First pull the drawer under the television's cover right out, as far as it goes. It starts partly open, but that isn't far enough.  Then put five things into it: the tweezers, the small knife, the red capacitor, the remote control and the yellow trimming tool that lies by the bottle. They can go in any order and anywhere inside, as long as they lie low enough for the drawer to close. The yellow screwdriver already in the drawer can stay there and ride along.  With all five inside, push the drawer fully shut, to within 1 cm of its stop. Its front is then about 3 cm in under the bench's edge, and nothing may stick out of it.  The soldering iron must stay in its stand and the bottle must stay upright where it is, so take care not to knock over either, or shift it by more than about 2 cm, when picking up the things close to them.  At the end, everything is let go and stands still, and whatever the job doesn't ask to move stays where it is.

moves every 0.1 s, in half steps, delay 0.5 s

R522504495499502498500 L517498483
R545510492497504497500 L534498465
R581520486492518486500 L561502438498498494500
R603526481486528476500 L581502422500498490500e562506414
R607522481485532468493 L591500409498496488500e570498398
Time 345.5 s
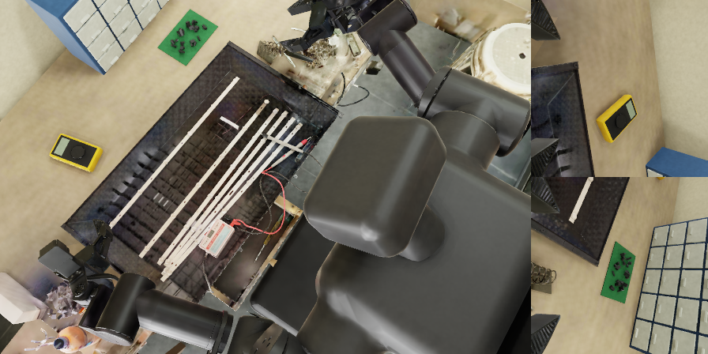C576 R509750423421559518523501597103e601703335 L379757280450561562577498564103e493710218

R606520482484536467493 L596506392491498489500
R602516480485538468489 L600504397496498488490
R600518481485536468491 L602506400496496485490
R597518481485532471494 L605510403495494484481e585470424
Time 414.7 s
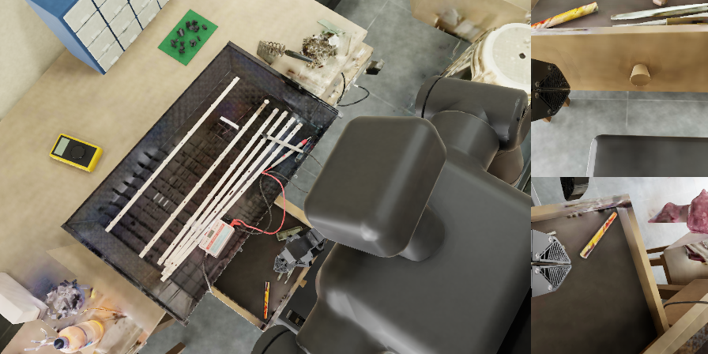C576 R509798258451578461442505581004e612702299 L518820223453582532568557453000e516697171

R533502548527460486509
R524502537520472489508
R513500526515480493505
R505500516507490497500
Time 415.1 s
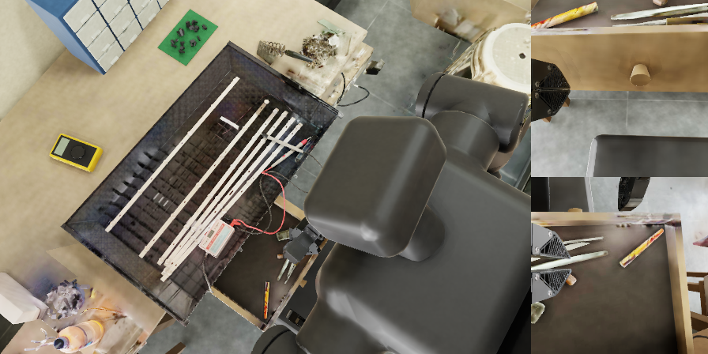C576 R519800267472590466423500564013e609705310 L518820223453582532568557453000e516697171

R499500508
R499500506
R497500505
R497500505
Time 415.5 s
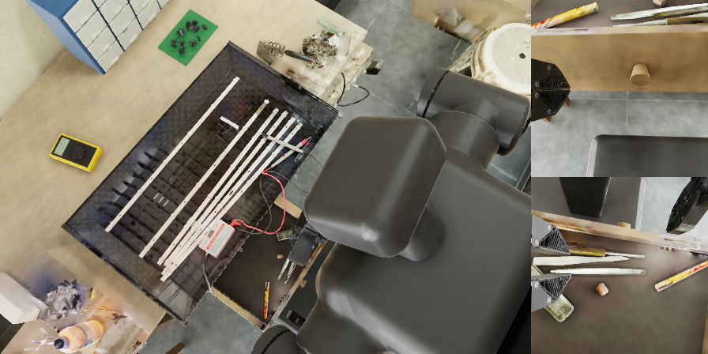C576 R525801274488596476410500544024e604706319 L518820223453582532568557453000e516697171

R497500505
R497500505
R497500505
R497500505
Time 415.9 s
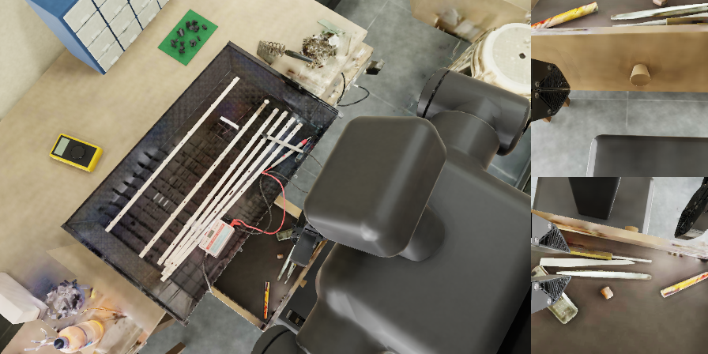C576 R526801275490597478409500542026e603706320 L518820223453582532568557453000e516697171

hold
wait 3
R504516492500500500488
R506534485500500500488
R506532485500500500491
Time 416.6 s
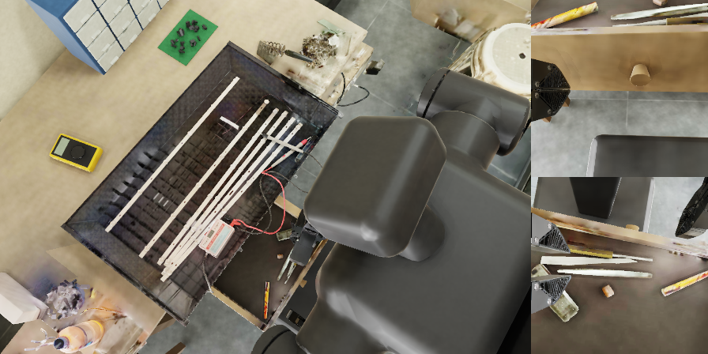C576 R526801276489597478409500542026e603706320 L518820223453582532568557453000e516697171

R505524491
R503516495
R502512496
R501510494
R499508496
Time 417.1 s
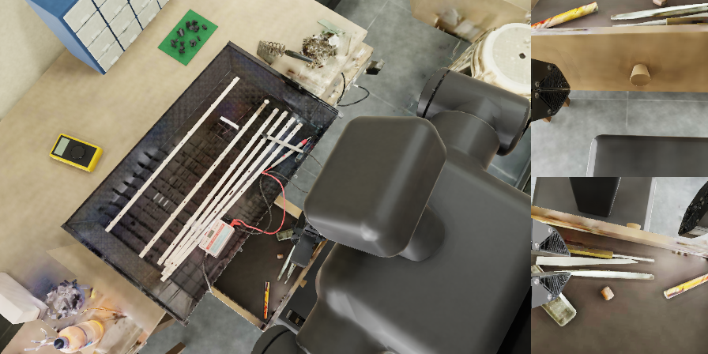C576 R526805275489597478409499541017e602707319 L518820223453582532568557453000e516697171

R499506496
R497506497
R499504498
R502504499
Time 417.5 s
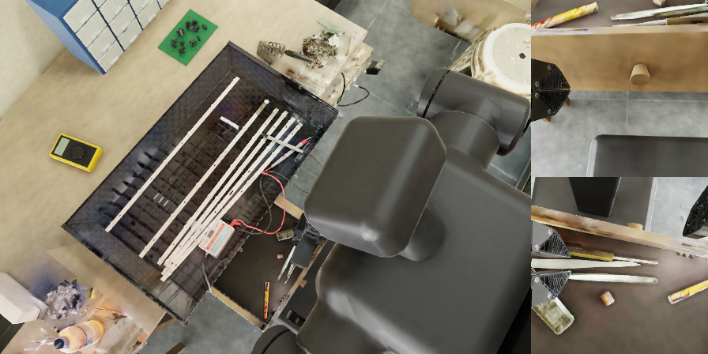C576 R527808275489597478409499541015e602707318 L518820223453582532568557453000e516697171

R503504500
R503504500
R503504500
R503504500
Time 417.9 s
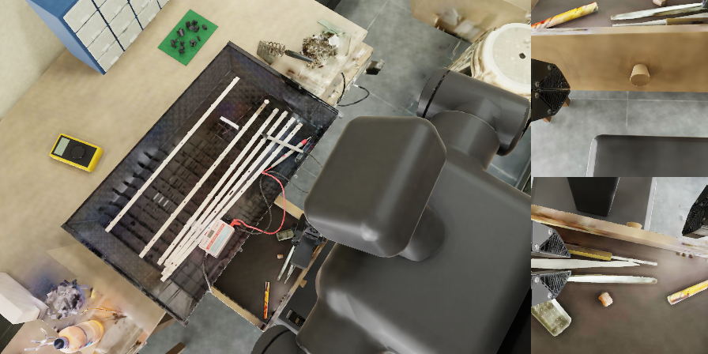C576 R526809274489597478409499541015e601707318 L518820223453582532568557453000e516697171

R503504500
R503504500
R503504500
R503504500
R503504500
R503504500
R503504500
R503506500
R504508499
R504508499500500497485
R504508499500500497485
R504502502502500499490
R506502501502500499491
R507502502502500499491
R507502502
R507502502
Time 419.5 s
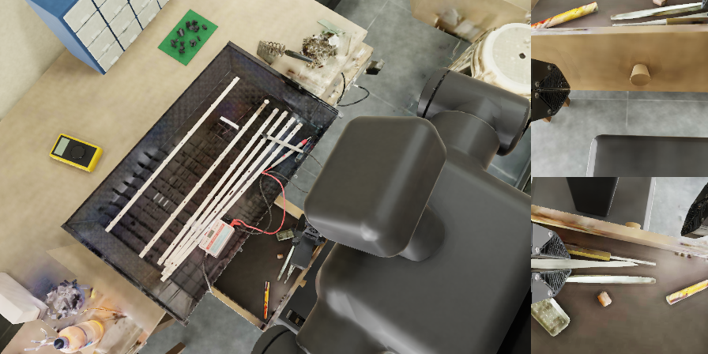C576 R526809274489597478409499541011e601707318 L518820223453582532568557453000e516697171

R506502501
R507502499
R507502499
R507502499
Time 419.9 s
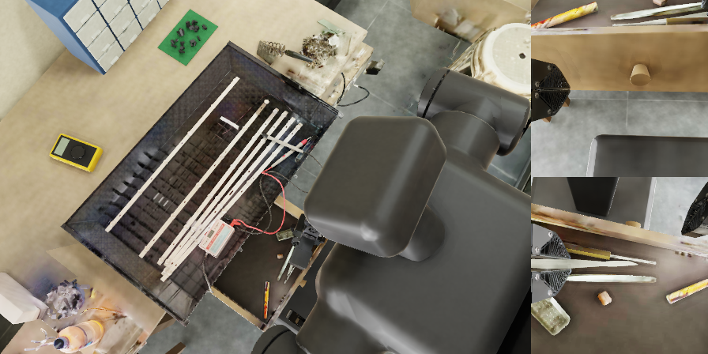C576 R526809274489597478409499541011e601707318 L518820223453582532568557453000e516697171

R506502501
R507502499
R506502501
R506502501
R506502501
R506502501
R506502501
R502490493
R498478488
R488462479
R483452475
R461462457498502504491
R442478444499506506491
R430488438499506506491
R427494441499506506491
R418496455501508507491
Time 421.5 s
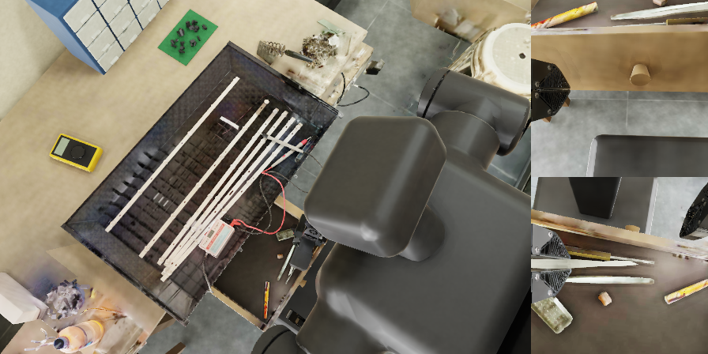C576 R527805273490597479409500542011e601707316 L518820223453582532568557453000e516697171

R413498462502508509491
R420508474502508506491e430506474
R431516481501506504491e432504483
R450522492
